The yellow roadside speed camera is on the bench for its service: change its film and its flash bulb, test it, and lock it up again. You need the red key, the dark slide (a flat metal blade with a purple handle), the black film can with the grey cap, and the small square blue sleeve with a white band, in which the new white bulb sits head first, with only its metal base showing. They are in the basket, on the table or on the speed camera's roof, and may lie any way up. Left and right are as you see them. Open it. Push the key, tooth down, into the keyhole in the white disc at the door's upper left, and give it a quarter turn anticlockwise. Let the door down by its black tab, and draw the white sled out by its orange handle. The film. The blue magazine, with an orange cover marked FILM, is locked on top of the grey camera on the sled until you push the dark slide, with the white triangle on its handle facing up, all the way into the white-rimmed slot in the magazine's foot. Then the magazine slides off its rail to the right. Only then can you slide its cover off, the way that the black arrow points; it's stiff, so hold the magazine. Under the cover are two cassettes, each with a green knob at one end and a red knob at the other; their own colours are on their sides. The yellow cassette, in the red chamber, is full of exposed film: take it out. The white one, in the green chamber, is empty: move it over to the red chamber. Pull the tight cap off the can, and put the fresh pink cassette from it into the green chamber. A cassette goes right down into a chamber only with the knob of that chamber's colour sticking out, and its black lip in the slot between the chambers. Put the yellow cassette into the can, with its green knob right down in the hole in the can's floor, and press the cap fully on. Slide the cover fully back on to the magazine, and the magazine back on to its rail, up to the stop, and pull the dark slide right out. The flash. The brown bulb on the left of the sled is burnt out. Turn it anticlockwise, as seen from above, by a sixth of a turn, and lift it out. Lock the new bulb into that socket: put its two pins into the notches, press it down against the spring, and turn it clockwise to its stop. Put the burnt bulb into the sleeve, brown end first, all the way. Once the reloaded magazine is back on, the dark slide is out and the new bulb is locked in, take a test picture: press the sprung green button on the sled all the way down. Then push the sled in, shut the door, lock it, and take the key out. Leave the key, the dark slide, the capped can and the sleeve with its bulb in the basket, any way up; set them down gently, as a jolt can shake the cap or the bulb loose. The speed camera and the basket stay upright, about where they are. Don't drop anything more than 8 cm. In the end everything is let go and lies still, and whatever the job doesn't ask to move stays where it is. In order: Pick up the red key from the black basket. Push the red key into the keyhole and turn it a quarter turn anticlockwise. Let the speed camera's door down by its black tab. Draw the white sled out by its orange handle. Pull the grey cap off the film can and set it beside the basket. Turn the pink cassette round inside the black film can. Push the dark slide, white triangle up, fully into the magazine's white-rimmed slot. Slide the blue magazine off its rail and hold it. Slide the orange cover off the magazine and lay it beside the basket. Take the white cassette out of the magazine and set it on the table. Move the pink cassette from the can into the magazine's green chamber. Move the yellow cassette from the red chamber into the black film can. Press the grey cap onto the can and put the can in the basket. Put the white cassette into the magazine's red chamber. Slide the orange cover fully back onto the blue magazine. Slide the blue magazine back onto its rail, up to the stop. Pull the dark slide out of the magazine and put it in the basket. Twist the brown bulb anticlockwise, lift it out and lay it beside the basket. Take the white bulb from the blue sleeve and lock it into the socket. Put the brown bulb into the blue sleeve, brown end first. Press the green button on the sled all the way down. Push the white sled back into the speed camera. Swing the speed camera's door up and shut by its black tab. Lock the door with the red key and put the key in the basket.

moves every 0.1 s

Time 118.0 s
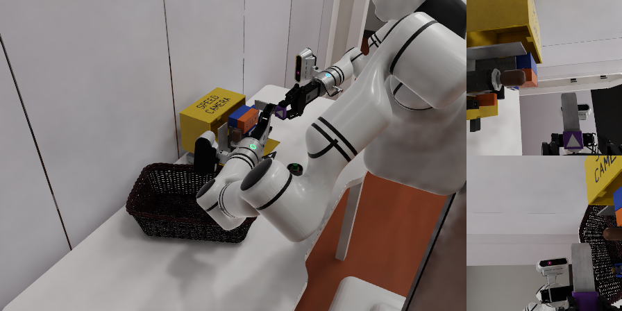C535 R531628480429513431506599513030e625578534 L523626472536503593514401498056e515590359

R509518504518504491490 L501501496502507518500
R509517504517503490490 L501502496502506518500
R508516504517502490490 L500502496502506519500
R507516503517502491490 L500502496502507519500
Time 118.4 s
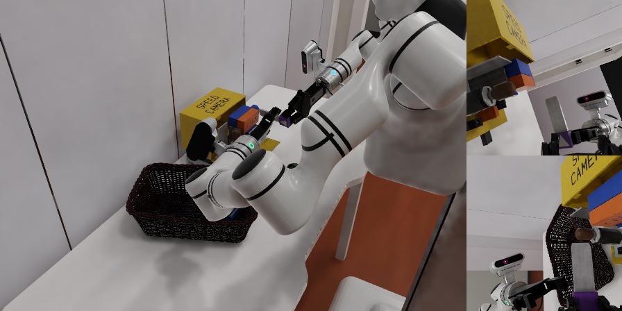C535 R533635480430538440519591536030e630567538 L524627470542511590539408493056e512586360

R507514502517502491490 L500502496502507519500
R507515503517501491490 L501502496502507518500
R505514503517501491490 L500502496502506518500
R505513503517501491490 L499502496502506519500
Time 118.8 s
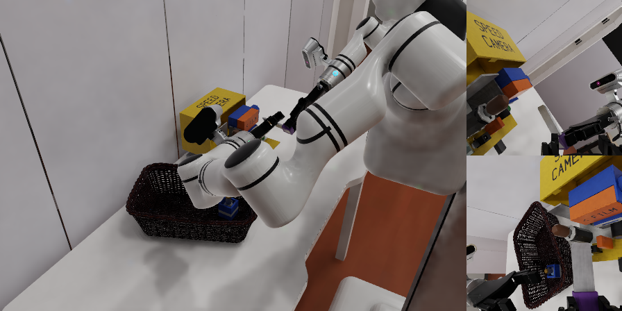C535 R536640481434558452531579553030e627558541 L524628469546519587559420486056e509583359

R505511501517500491490 L500503495502507519500
R503511502517500490490 L499503496502507519500
R502510502516500490490 L499502496502506519500
R501510502516500491490 L499502496502506519500
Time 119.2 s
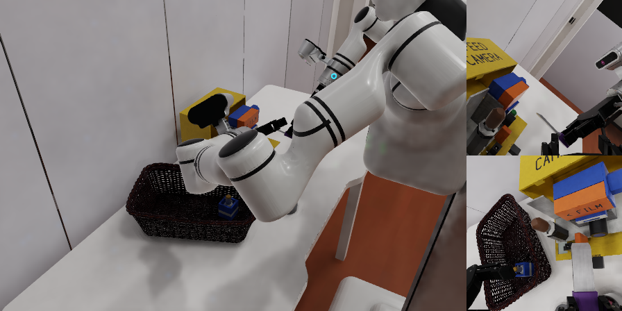C535 R539646482445579471543556571030e607548541 L525630467548531582578442476056e507578357

R501510500516500491490 L499503495502506519500
R500509499516499490490e436480475 L499502496502506519500
R500508499515499489490e435476466 L499502496502506519500
R497506500515498490490 L498503496502506519500
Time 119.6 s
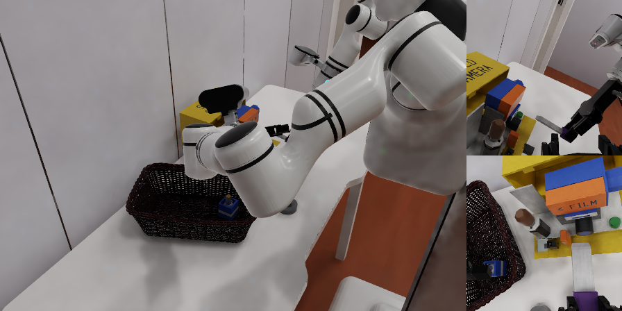C535 R539650483459590490550532580030e583541530 L525631465545541579588466467056e506573355

R497507502515499489490 L498503496502507519500
R496507503515499488490 L498502496502507519500
R495506504515500488490 L499502496502506519500
R490503506512500491490 L499503495502506519500
